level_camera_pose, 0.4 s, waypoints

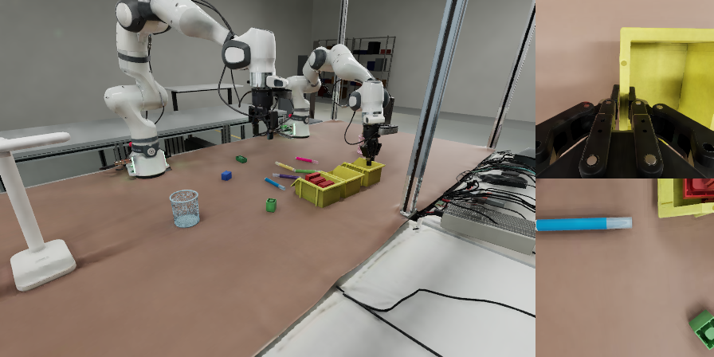R -18 264 997, 0 100 0, 61 0 -80, 85. L 465 433 1186, 4 99 -16, -79 -7 -61, 10. Camera 505, 0 40 92, 100 0 0
R495566499500600500561500420085 L616608547504599484421493439010

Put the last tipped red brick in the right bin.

R495565499500600500561500420085 L616608547504599484421493439000
